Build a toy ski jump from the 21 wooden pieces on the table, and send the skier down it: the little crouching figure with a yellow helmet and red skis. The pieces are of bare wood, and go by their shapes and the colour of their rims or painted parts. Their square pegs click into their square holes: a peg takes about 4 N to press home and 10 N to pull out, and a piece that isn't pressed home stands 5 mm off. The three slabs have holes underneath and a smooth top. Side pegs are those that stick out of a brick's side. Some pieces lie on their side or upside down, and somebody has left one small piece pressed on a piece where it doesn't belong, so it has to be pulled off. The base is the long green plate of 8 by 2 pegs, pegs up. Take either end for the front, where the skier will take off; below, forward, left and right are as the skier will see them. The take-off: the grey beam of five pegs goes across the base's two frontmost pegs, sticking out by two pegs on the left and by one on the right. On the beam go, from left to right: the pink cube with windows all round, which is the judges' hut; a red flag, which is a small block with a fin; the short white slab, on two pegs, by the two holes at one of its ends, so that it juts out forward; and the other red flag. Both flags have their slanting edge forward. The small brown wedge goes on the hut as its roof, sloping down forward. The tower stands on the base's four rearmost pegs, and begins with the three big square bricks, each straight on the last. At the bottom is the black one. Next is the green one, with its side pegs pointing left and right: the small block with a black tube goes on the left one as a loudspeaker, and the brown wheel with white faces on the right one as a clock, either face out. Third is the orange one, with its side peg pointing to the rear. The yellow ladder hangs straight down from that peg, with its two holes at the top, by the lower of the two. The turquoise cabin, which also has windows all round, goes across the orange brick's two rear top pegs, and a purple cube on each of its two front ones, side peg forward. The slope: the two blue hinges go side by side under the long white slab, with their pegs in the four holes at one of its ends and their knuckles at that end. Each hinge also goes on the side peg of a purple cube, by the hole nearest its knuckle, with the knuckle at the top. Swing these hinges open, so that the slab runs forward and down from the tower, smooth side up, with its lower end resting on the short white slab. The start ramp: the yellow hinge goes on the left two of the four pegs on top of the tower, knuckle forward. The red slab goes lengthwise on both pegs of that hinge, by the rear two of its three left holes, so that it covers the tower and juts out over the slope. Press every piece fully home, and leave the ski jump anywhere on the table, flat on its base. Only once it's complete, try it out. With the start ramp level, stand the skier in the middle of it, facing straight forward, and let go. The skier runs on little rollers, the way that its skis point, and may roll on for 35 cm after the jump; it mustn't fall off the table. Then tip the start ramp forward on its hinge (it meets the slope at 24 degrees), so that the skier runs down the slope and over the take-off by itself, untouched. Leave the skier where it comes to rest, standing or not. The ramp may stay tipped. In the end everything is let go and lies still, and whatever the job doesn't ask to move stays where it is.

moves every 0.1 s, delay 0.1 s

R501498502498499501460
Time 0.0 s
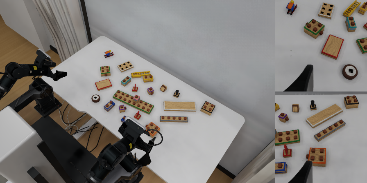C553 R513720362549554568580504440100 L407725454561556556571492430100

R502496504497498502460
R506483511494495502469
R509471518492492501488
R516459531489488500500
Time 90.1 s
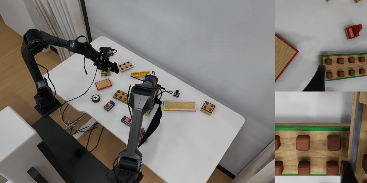C553 R522790440499600498589500454031 L470753477546586519582466454078

R503498502
R503498502
R503498501
R502498501
R502498500
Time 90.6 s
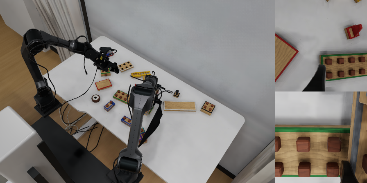C553 R522790440499600499589501454031 L470753477546586519582466454078

R501498500
hold
hold
hold
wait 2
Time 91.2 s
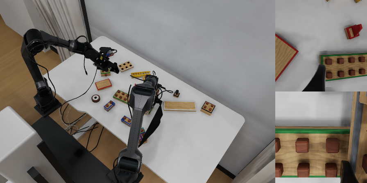C553 R522790440499600500589501454031 L470753477546586519582466454078

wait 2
R501501499
R502502498
R501504499
R501504500500501500490
R500503500
R500503500
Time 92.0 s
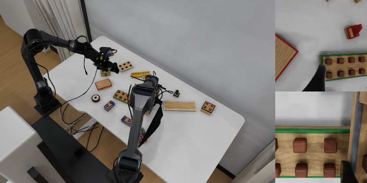C553 R523790440499600500589501454031 L470753477546586519582466454078

R500503500
R500503499
R500503500
R500503499
R500502499
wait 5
R500502500
R500504500
R500506500
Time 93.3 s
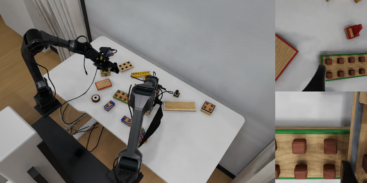C553 R523791440499600500588501453031 L470753477546586519582466454078

R500506500
R500505500
R500504499
R499502499
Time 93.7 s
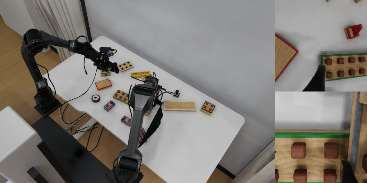C553 R523792440499600500588501453031 L470753477546586519582466454078

hold
R498509495498500500490
R498519490496500501490
R496522487495500501490
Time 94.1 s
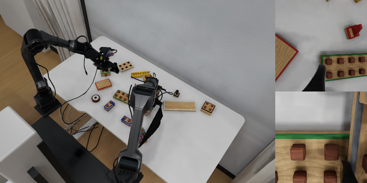C553 R523793440499600500588501453031 L470753477546586519582466454078

R495526483493499502490
R495528480492499502490
R494529478491499502490
R494528477491500502490
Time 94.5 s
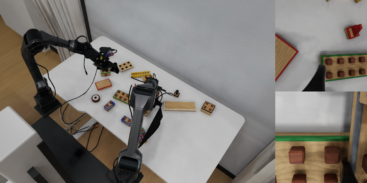C553 R523794440499600500588501453031 L470753477546586519582466454078

R494530476490500502490
R494529476491499502490
R494529476491499502490
R496519484494499502490
R498509494497499501490
R499504497499500500490
R500499500500500500490
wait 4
R500501499500499500514 L502502506502500500508
R500501499500499500505 L503504513504501501508
R500495499 L507509530509503500500
R499488499 L511513544514505500500
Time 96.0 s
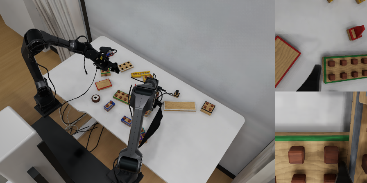C553 R523794440499600500588501453037 L470754479545587521582468453085

R499472501 L515520561520509500500
R498458503502498500500 L517524571524513500500
R493441507507493500500 L516532575526518500500
R488429513512489500500 L515537575526522500500
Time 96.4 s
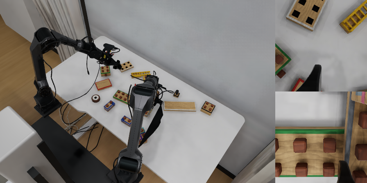C553 R523787440499600501589501454036 L473762498546582534578480441085

R482422513517484500500 L514543565522524499500
R477421511519481500500 L513547556519525498500
R473421507521479499500 L515544540513521498500
R471422506522478498500 L516539528509516497500
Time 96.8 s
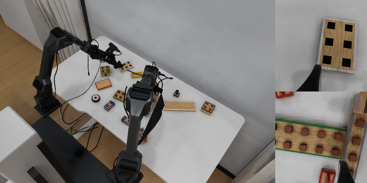C553 R520762444498598519595508469036 L475778519555574539561496421085

R471422503524478496500 L517527517505510498500
R471422500525479495500 L517517511503506498500
R473427496524480495500 L512507506502503498500
R474431493523482494500 L508502503
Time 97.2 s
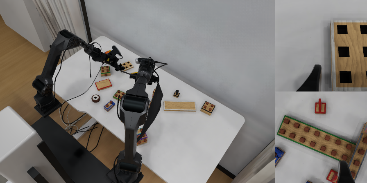C553 R512737445495590543599509493036 L478788525559572536552500414085

R478443492519485495500 L506500501
R481453492516488495500 L505499502
R485466494512491496500 L505499502
R488476495509493497500 L505498502
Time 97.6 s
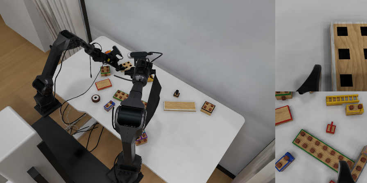C553 R506719442491580559599503510036 L479789526560572536551501414085

R492485498506496499500 L504499501
R494491500504497500500 L502499500
R495494501503498500500
R496494501
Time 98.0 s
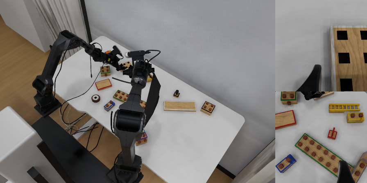C553 R504716441490578562599501514036 L480789526561571536551500414085

R496494501
R497494501
R497495501
R497497500
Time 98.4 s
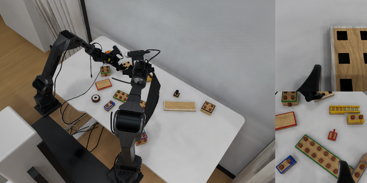C553 R504715441490577563599501515036 L480789526561571536551500414085

R498499500
hold
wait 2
L504505501
L508509503
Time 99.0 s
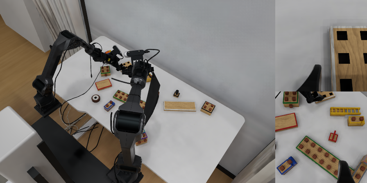C553 R504714441490576564599501515036 L480789526561571536551500414085

L512513505
L514515506
L512514507
L509513506
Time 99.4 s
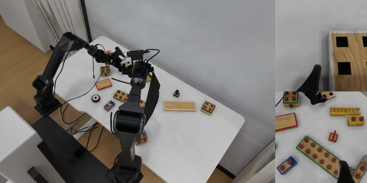C553 R504714441490576564599501515036 L484793528562570536550500414085

L505510505
L502508503
L500505502
L498503501
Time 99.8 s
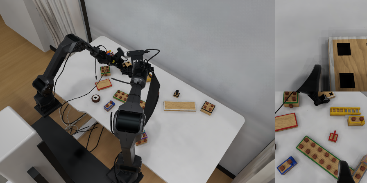C553 R504714441490576564599501515036 L487795529562569536550500413085

L498503501
L497503501
L497503501
L498502500
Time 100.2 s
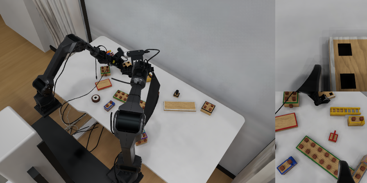C553 R504714441490576564599501515036 L487795529562570536551500414085

hold
hold
L500500500500501500460
L500500500500501500460
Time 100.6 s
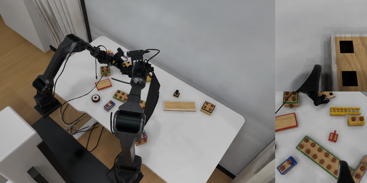C553 R504714441490576564599501515036 L486796529561571536551500414078

L500500500500500500460
L500500501500500500460
L499500501500500500460
L499500501500500500460
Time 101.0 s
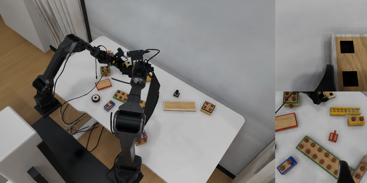C553 R504714441490576564599501515036 L486796529561571536550500413063

hold
hold
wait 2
R506502503500502498540 L499493501
R512504505501503496540 L500486500
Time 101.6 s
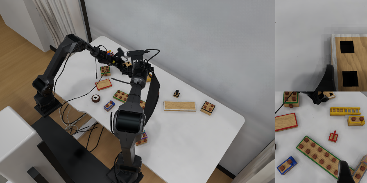C553 R504714441490576564599501515043 L486796529561571536550500413063

R528508511504506491525 L495473502497492500490
R542512516506509486506 L490462504495485499490
R558515522509510479500 L480463501488473498490
R571514526512511474500 L474468495482465498490
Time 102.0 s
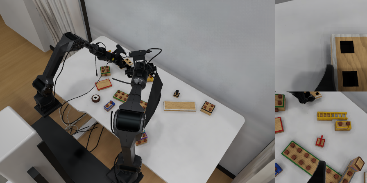C553 R511716445500573568599490510075 L484788531557572539559498419063

R568511530517504470500 L470480482476461498490
R560508533520498469500 L469487472472461498490
R532510531521486473500 L473493458469465497490
R509513529520477476500 L478495448467468496490
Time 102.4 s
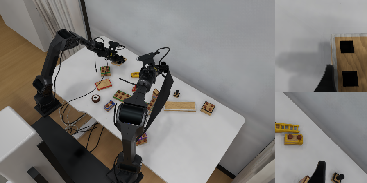C553 R531721454523555580591459502075 L475781526541581542586480454063

R479522519515467486500 L486493437465473495490
R459530510511461494500 L492491432464476494490
R444536495505460502500 L501486427463479492490
R437540484501460507500 L507482425463481490490
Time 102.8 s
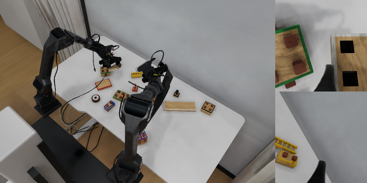C553 R525728460500537593579442523075 L470778508535591521594465495063

R438538475497464512500 L513475424463484488490
R440536471495467514500 L517469424463487486490
R449532476493474513500 L522461427464489484490
R456528483493479511500 L524455429465490483490
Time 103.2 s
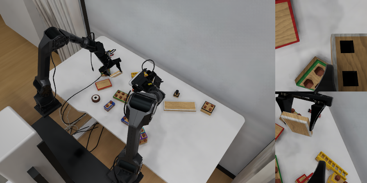C553 R504739454459535584569451553075 L475770486546589493586458530064

R471521496495488507500 L525450436467492482490
R480515505497494503500 L524448441469494481490
R490507507 L520451453474496482490
R497503506 L517455461478497484490
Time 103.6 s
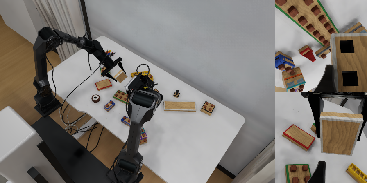C553 R495745451445535576564459565075 L483755468564572472572458555064

R502502504 L512465472484498488490
R503503503 L508474479489499491490
R503503503 L503484485493501494490
R503503503 L501491489496502496490
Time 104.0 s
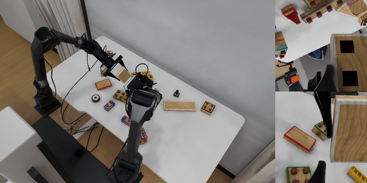C553 R494745452445535576563459565075 L487745461573558464564459565063

R503503502 L500494491498502498490
R502502501 L499496492
R502501501 L499496493
L499496493
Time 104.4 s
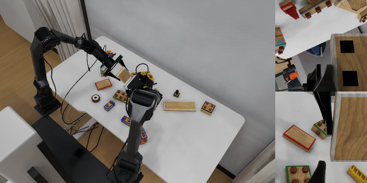C553 R494746452445535576564459565075 L487744461574557463564459566063

L499496494
L500497495
L500499497
hold
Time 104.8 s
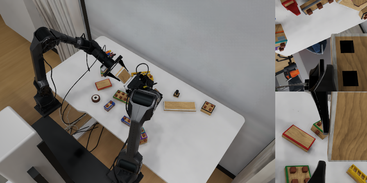C553 R494746453445535576564459565075 L487743459574556462564460565063

hold
hold
hold
R496503504
R493505509500500501500
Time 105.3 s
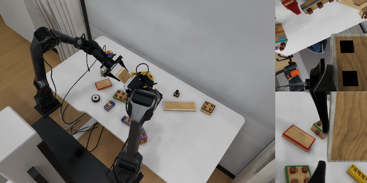C553 R494746453445535576564459565075 L487743459574556462564459565064

R489507514
R487507517
R488506516
R490505514
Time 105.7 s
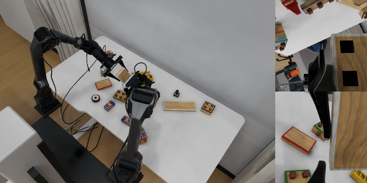C553 R491748457445535576565461565075 L487743459574556462564459565064

R493503510
R495502507
R497501504
R498500502
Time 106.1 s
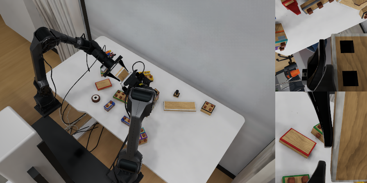C553 R489750460445535576565461565075 L487743459574556462564459565064

hold
hold
hold
R499499500501499500460
R500499500501499500460
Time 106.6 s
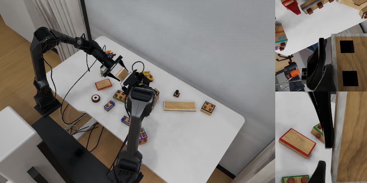C553 R489750460445535576565461565069 L487743459574556462564459565064

R500499500500500500460
R500499500500500500460
R500499500500500500460
hold
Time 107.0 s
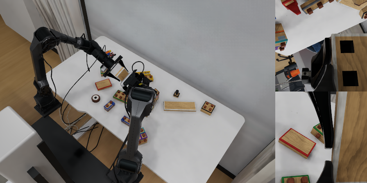C553 R489750460445535576565461565063 L487743459574556462564459565064

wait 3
L500500500500500500514
L500500500500500500511
L500500500500500500508
hold
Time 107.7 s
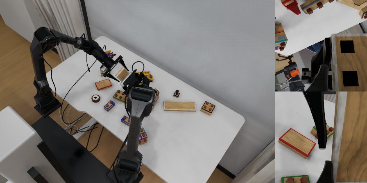C553 R489750460445535576565461565063 L487743459574556462564459565074

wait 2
L495496503
L490493505
L481481509502501499500
L474473513503502498500
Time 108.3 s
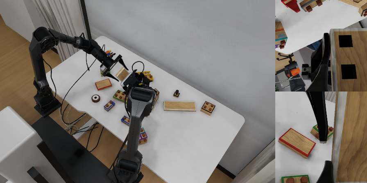C553 R489750460445535576565461565063 L486741459574555462564458564074

R501493501500501501490 L472467508514510494500
R503487503 L473466501523517491500
R515480511497509503490 L479471494532522488500
R527476518495517505490 L484476491536524486500
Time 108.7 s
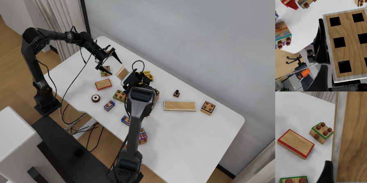C553 R489748461446535577566461564063 L478730461574555462567444549074

R545478525492528509490 L489481490538525484500
R558482528491535513490 L491485488538526484500
R566488526490540517490 L492488486538527484500
R571492522490543519490 L492491486538526485500
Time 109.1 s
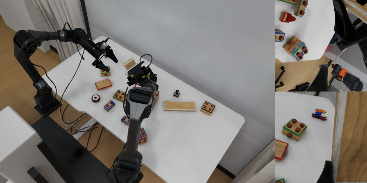C553 R502742469466538586584471546063 L474723457574556463561421502074

R573497514490544522490 L493492487538526485500
R572501507490544523490 L493492488538525484500
R568507498490544525490 L494492490539525484500
R563513492490544527490 L494493490539524484500
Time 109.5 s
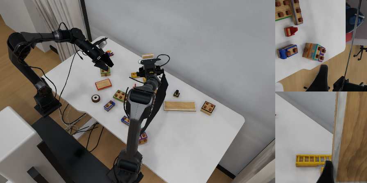C553 R524741474500545589600494503063 L471719451573558463539421454074

R556519485490544529490 L494493491539524484500
R550524480490543530490 L494493491538524484500
R541528475489542531490 L494494492538524484500
R533529471489542532490 L493494492538524483500
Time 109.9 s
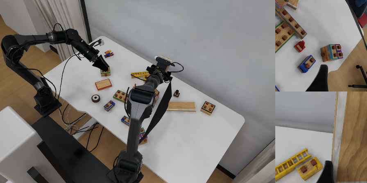C553 R540746470525559577587521456063 L468715446573558465506443418074

R522530468489541533490 L494496493536522484500
R513531466489540533490 L494498494534521485500
R502531466488539534490 L496502497529516488500
R493531465488538535490 L497504499524513490500
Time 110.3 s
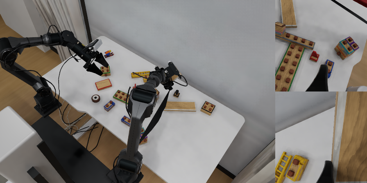C553 R547754460531577555548537420063 L466714442575558467474479406074

R482530466487536536490 L499507501517508494500
R474529467486535537490 L500509503512505496500
R464528470485533538490 L501507504506501498500
R458528472484532539490 L502504504503499499500
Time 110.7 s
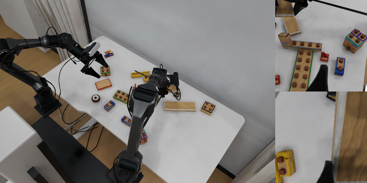C553 R540762450515593533498534406063 L464716440575558468462498408074

R455533476484528537490 L502500504
R454538479484525535490 L503499504
R466544484488518525490 L503500504
R478546488491512517490 L503500504
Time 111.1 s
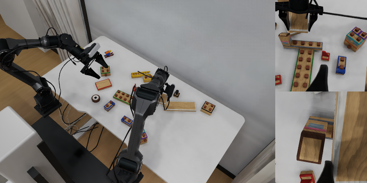C553 R526772444486597517461510409063 L464716440575559468461499408074

R490540490495507509490 L502500504
R496532493497504504490 L501500502
R500519496499502501490
R501511497
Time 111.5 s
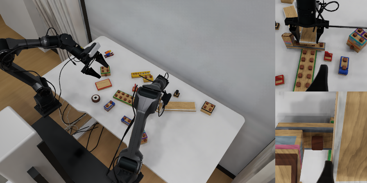C553 R522783441477596513454501411063 L465716441575558470463500407074

R501507496
R500506495
R500506495
R500506495
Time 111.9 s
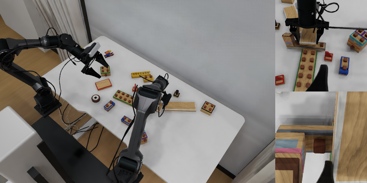C553 R522784442477596513454502411063 L465716441575558470463500407074

R500505496
R500503497
hold
hold
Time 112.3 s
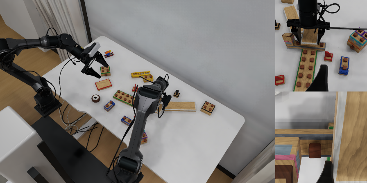C553 R522785441477596512453500412063 L465716441575558470463500407074

hold
R501502499
R501503498
R501504498
R501504499
R500503500
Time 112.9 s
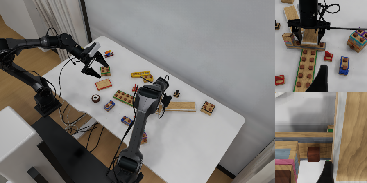C553 R522786440477596512453500412063 L465716441575558470463500407074

hold
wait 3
R500502500
R500503500
R500505500
